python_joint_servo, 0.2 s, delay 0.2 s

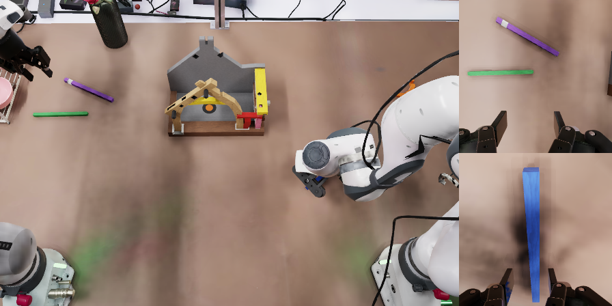R joints 52 8 -13 -156 -61 147 -31, 321 -366 27, 30 -40 -87, 80 60 0, 45. L joints -7 -3 13 -125 -15 121 13, 518 534 261, 0 -24 -97, 2 -97 24, 60. Camera -188 0 1147, 45 -2 -89, -1 -100 1
right.servo_j([0.903, 0.144, -0.231, -2.724, -1.072, 2.563, -0.539])
right.gripper.move(0.045)
left.servo_j([-0.125, -0.059, 0.219, -2.186, -0.261, 2.104, 0.222])
left.gripper.move(0.060)

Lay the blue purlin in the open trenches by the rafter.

right.servo_j([0.894, 0.184, -0.239, -2.699, -1.080, 2.577, -0.535])
